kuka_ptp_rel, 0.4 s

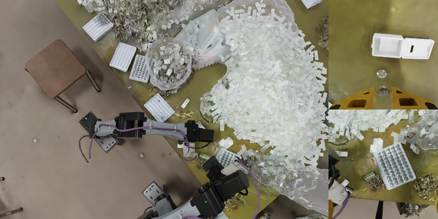R joints -13 76 99 -83 -7 -11, 276 -273 321, 51 1 -86, 1 -100 -1, 93. L joints -47 128 101 -64 0 77, 290 -83 35, 0 1 -100, -82 57 0, 10. Camera 136 -95 1357, 13 14 -98, 73 -69 0

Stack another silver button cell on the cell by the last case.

L: PTP_REL {A1 -0.20, A2 0.28, A3 -1.72, A4 1.81, A5 -0.07, A6 -0.20}
L: GRIP(4.8)
